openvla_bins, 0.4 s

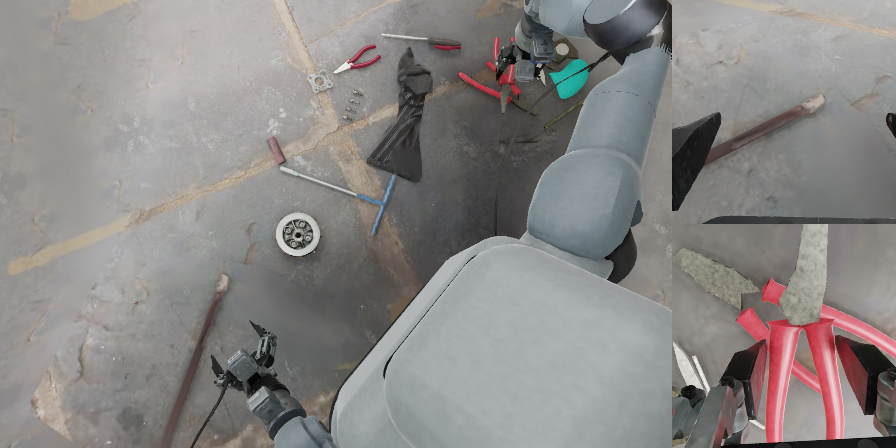R 436 -373 1340, 0 26 97, -100 -1 1, 47. L -217 236 1089, -55 -48 69, 74 -66 13, 101. Camera 1332, 0 -17 -98

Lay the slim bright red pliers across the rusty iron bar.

128 126 121 128 128 128 7 128 128 128 128 128 128 255
